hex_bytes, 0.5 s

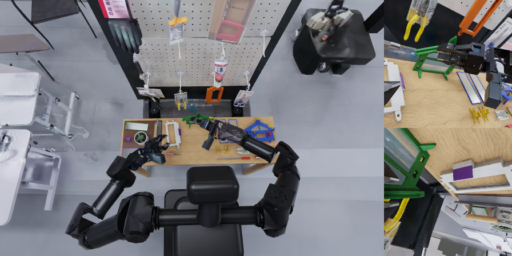R 14 1165 440, -76 43 49, -50 -87 -1, 26. L -145 1100 297, 62 51 60, 17 66 -73, 45. Camera 1354, 0 95 32, 100 0 0

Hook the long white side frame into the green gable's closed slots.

800800800800800800BE37EB8128876787F29A2948
